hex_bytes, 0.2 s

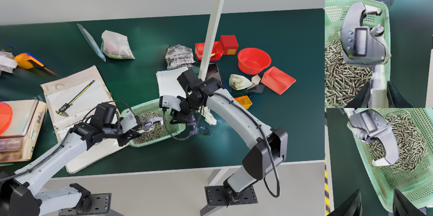R 27 667 406, -52 85 3, 6 -1 100, 36. L -120 717 366, 68 68 28, 37 1 -93, 18. Camera 882, -2 82 57, 100 2 0

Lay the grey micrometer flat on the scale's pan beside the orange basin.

7A787580D7A480D8B79EF76E7237638F37FF70DFFF
